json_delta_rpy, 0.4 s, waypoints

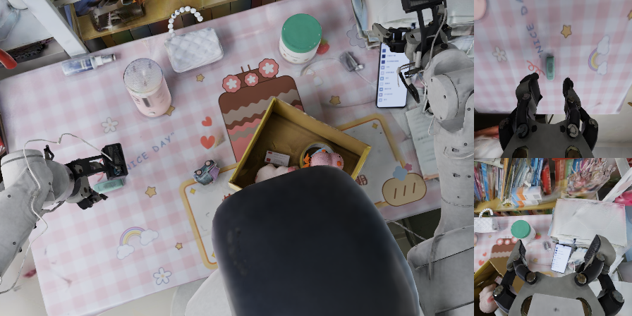R 456 -424 255, 82 -6 -57, -8 -100 -1, 120. L 377 275 85, -1 -30 -95, -100 5 0, 43. Camera 135 40 1337, 15 -6 -99, -34 -94 0

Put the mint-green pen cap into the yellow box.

{"right": {"position": {"x": 0.0, "y": -0.2, "z": -0.1}, "rotation": {"roll": 0.1, "pitch": -0.1, "yaw": 0.0}}, "left": {"position": {"x": 4.8, "y": 13.2, "z": -4.6}, "rotation": {"roll": -0.4, "pitch": 0.3, "yaw": 1.1}, "grip": 0.37}}
